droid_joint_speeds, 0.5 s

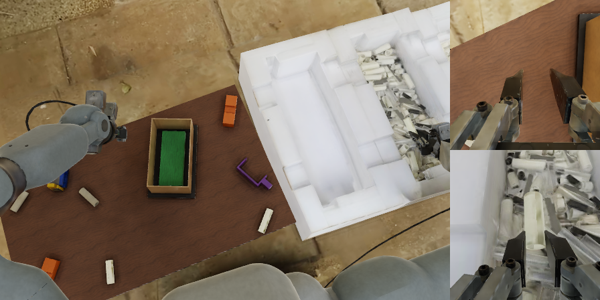R joints -28 6 -70 60 99 20 -27, 366 -696 190, 71 2 -71, 3 -100 0, 19. L joints 131 69 -58 -84 -146 26 -14, 578 165 285, 25 -8 -97, -31 -95 0, 27. Camera 98 -5 1447, 29 -9 -95, -29 -96 0

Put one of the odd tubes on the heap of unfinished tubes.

[-0.25, 0.14, 0.25, -0.23, 0.03, -0.02, -0.08, 1.00, 0.00, 0.00, 0.00, 0.00, 0.00, 0.00, 0.00, 0.74]
